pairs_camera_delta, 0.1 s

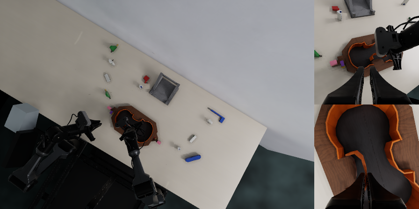R -159 149 1236, -9 -8 99, 78 -62 2, 3. L -313 102 1059, 66 -15 74, 54 78 -32, 11. Camera 1314, -1 -8 -100

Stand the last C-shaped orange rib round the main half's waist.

R: position x=+1 y=+4 z=+12 rotation rx=-0.7 ry=+0.2 rz=-0.2 grip=-3 | L: position x=+0 y=+0 z=+0 grip=-1
